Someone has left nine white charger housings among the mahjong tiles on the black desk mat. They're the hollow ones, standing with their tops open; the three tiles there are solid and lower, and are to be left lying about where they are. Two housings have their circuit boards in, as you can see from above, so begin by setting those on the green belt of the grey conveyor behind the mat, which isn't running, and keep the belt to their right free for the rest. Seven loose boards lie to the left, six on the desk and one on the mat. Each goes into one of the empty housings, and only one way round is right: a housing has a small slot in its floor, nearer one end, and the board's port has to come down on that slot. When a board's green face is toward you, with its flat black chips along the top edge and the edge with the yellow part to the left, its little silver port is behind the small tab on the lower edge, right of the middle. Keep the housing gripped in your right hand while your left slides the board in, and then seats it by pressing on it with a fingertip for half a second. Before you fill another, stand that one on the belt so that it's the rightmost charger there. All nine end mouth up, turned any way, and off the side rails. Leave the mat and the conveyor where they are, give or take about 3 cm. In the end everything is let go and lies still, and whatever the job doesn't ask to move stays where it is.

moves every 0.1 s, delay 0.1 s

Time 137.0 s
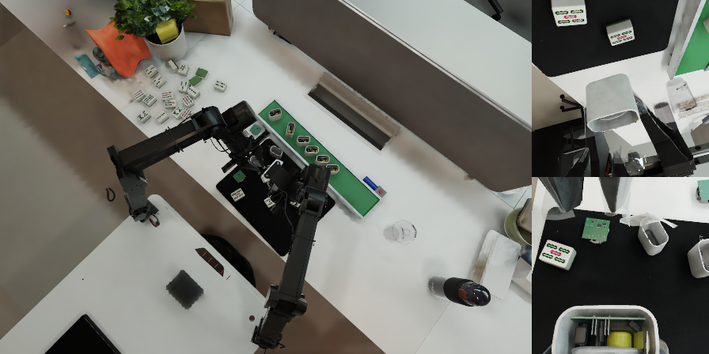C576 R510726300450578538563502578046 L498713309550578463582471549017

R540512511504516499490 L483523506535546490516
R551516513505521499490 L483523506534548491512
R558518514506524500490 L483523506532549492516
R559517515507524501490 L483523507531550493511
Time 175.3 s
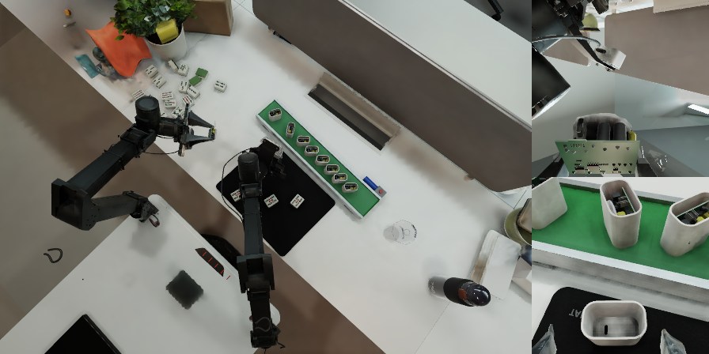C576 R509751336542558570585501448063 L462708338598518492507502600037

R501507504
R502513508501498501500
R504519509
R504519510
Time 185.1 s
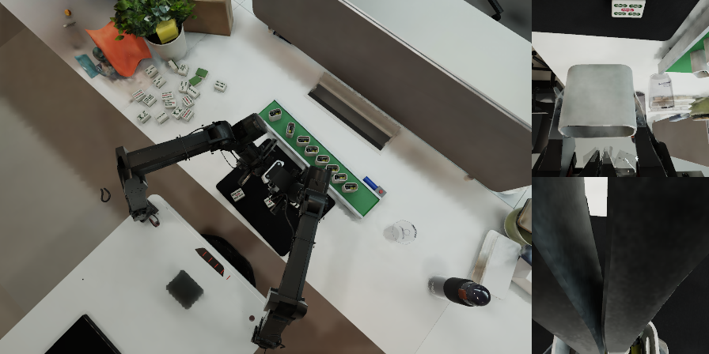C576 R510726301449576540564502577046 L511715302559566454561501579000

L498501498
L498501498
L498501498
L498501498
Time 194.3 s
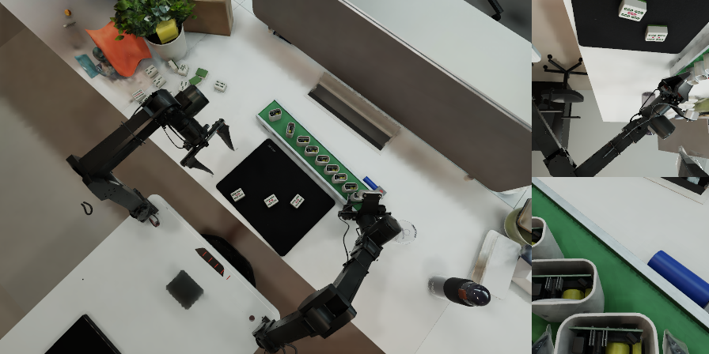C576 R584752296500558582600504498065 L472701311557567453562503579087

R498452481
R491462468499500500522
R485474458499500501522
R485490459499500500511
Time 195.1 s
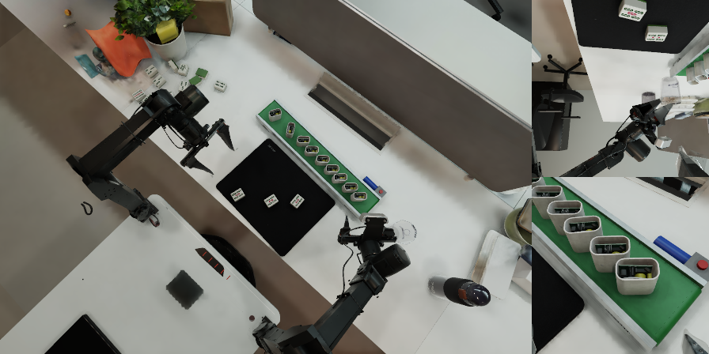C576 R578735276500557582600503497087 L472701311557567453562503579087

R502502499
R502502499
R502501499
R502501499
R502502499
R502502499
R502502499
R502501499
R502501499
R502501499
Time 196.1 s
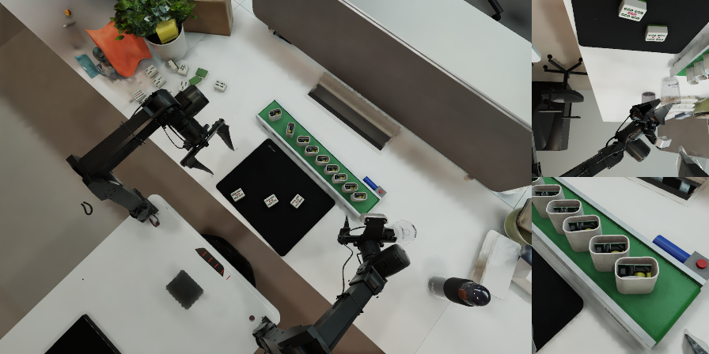C576 R578735276501557582600503497087 L472701312557567453562503579087

hold
hold
hold
hold
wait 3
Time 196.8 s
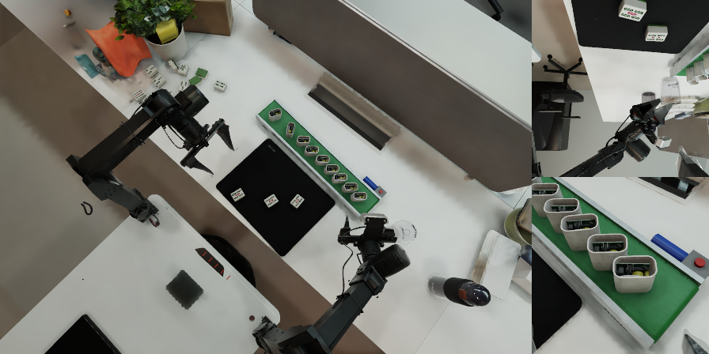C576 R579735276502558582600502496087 L472701312557567453562503579087

hold
hold
hold
hold
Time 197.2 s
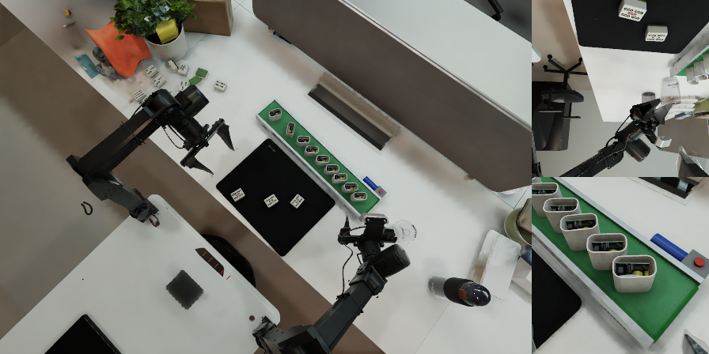C576 R579735276502558582600502496087 L472701312557567453562503579087

hold
hold
hold
hold
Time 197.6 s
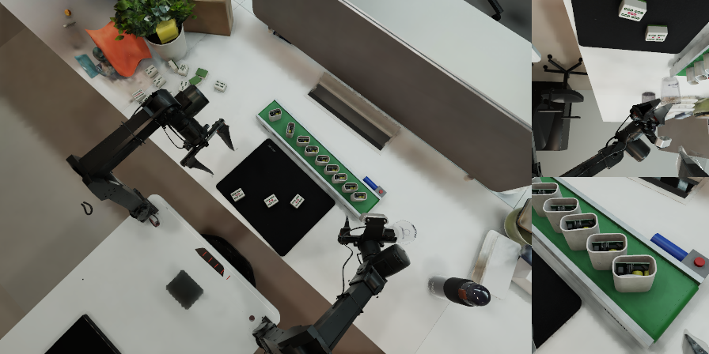C576 R579735276502558582600502496087 L472701312557567453562503579087

done
